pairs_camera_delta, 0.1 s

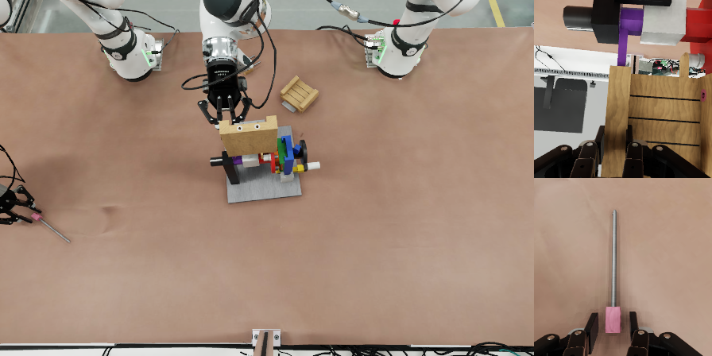R -782 124 944, 40 54 74, -55 79 -28, 37. L -97 -108 707, 9 100 0, 99 -9 8, 24. Camera 932, -2 -34 -94

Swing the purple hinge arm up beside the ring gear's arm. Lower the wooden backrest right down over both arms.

R: grip=-37 | L: position x=+0 y=+0 z=+0 grip=+29
